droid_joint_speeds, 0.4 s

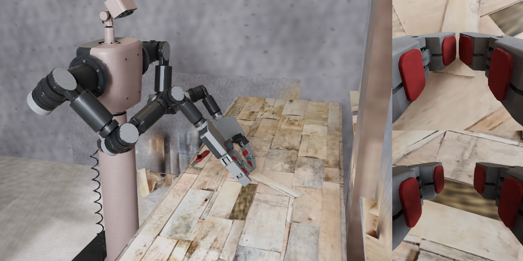R joints -49 99 -160 85 5 -85 -126, 593 -91 95, 58 20 -79, 31 -95 -1, 47. L joints -92 -105 135 -106 22 75 -17, 562 145 19, 64 -30 -71, -42 -91 0, 13. Camera 939 -1620 855, -32 88 -34, 94 34 0

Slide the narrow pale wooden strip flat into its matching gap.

[0.00, 0.00, 0.00, 0.00, 0.00, 0.00, 0.00, 0.59, 0.04, -0.02, 0.05, -0.03, 0.05, 0.03, -0.02, 0.87]
